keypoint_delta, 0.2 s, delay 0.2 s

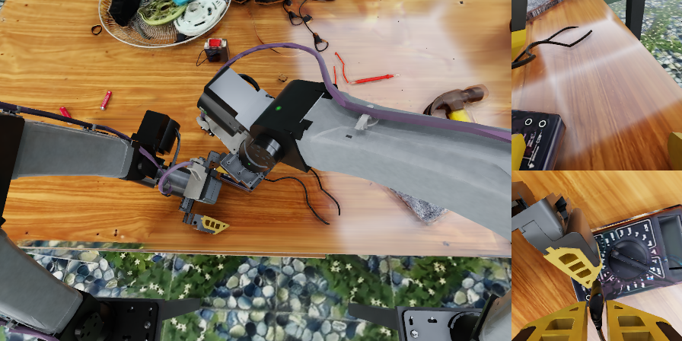R -40 487 211, -27 94 22, 66 1 75, 8. L -72 543 163, 89 41 -22, -29 11 -95, 93. Camera 572, -4 93 38, 100 4 0

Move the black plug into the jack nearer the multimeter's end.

R501520500518505497507504485 L498505497494509500491520502
